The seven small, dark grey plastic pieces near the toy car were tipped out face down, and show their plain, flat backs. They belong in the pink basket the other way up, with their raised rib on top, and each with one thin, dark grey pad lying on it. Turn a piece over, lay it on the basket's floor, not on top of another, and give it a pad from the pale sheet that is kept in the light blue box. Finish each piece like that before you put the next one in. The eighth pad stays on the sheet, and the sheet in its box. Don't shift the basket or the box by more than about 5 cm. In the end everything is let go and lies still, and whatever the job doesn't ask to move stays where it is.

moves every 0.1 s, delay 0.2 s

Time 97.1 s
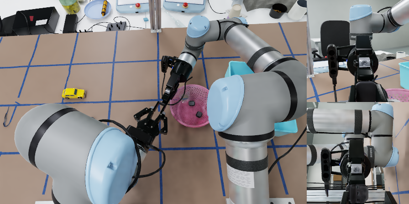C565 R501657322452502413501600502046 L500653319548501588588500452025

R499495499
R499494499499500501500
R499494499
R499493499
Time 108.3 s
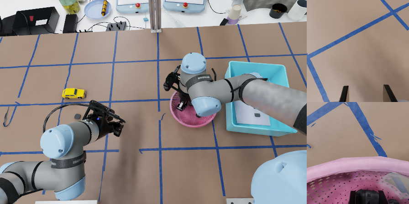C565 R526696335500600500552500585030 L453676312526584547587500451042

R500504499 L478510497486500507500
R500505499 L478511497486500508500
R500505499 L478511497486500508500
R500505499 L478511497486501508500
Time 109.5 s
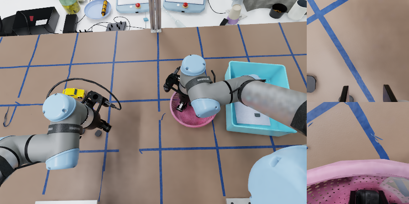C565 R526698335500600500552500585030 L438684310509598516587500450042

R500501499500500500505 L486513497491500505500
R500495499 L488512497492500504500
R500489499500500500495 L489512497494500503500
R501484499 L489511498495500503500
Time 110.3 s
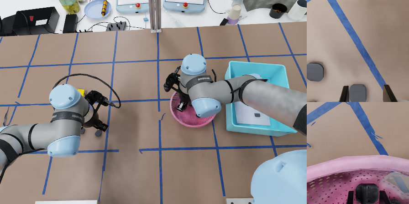C565 R526696335500600500552500585034 L432689309502600503587500451042

R512477502500504500500 L494508499
R514478502500506500500 L494508499
R515480503500508500500 L495507499499500500500
R516480503500510500500 L495507498
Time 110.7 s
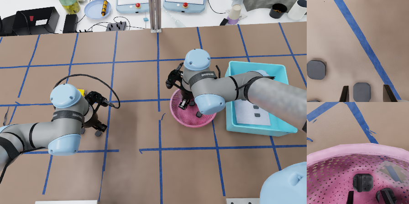C565 R528691335500600500554500584034 L430691309500600501587500451042

R516481503500511500500 L496507498
R516481503500512500500 L496506498
R516481502500513500500 L497506498
R516481502500514500500 L497506498
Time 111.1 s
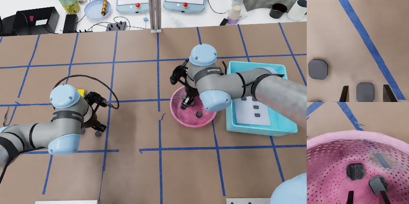C565 R532687336500600500560500580034 L429693309500600501587500451042

R517481502500514500500 L497505498
R517481502500515500500 L497505498
R517481503501514500500 L498505498
R517481503501514501500 L498505498
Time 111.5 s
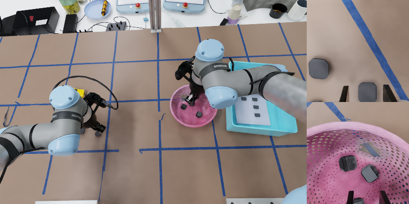C565 R536683336500600499568500573034 L428694308500600501587500451042

R517481503501514501500 L498505498
R516481502500514501500 L498504499
R516482502500515500500 L498504499
R516481502500515500500 L498504499
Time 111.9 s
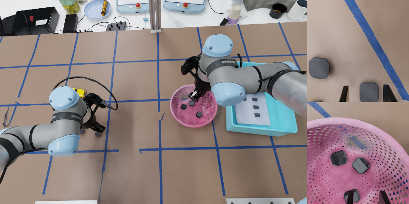C565 R540678337500600500577500564034 L427695308500600501587500451042

R517481502500515500500 L498504498
R517481502500514500500 L498504498
R517481502500514500500 L498505498
R517481502500514500500 L498505498
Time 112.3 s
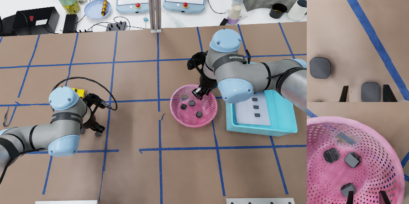C565 R544674337500600500584500554034 L427695308500600501587500451042

R517481503500514500500 L498505498
R517481503500515500500 L498504498
R517481503501515500500 L498504499
R516481502501515500500 L499503499
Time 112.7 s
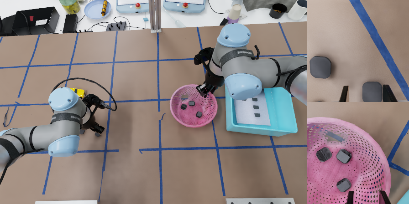C565 R549670337500600499590500544034 L426696308500600501587500451042

R516481502501514500500 L499503499
R516481502500514500500 L500502499
R517481502500514500500 L500502499
R517481502500514500500 L500502499
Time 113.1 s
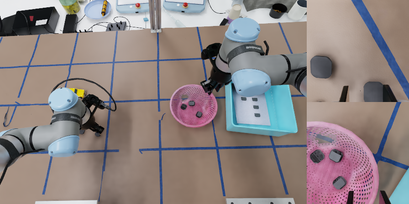C565 R553666338500600500594500533034 L426696308500600501587500451042

R517481502500515500500
R517481502500515500500
R517481502500514500500
R517481503500514500500
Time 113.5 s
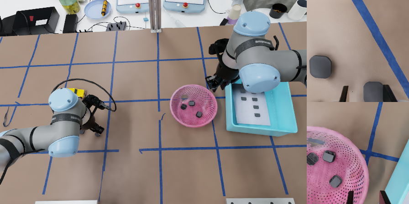C565 R557662338500600500598500521034 L426697308500600500587500451042

R516481502501514500500
R515482502501513501500
R514483502501512501500
R513485502500511501500
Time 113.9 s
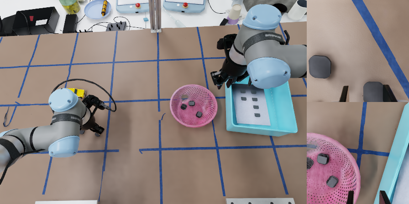C565 R561658339500600500600500510034 L426697308500600500587500451042

R512486502500510500500
R511487502500508500500
R509488501500507500500
R508489501500506500500
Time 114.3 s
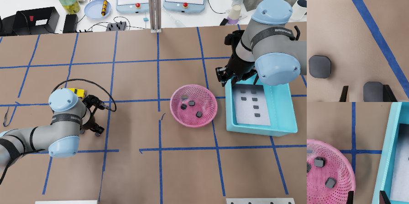C565 R564655339500600500600500500034 L426697308500600500587500451042

R508490501500505500500
R507491501500504500500
R507491501
R506492501
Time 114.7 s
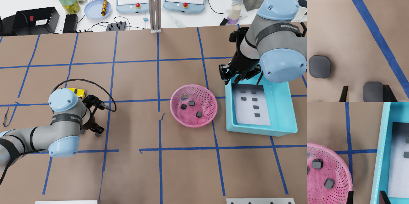C565 R566653339500600499600500495034 L426697308500600500587500451042

R505492501
R505493501
R504494501501501500500
R504494500
